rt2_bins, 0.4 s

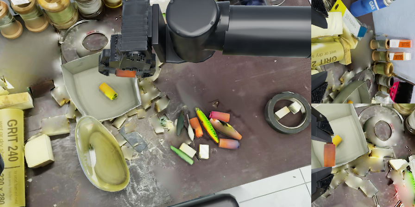R 471 -9 100, 18 13 -98, -26 -95 -17, 49. L 374 331 144, 79 -22 -57, -26 -96 0, 82. Camera 167 -3 767, 30 -8 -95, -26 -97 0

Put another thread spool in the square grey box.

0 150 167 124 135 119 127 137 128 128 128 128 128 128 0
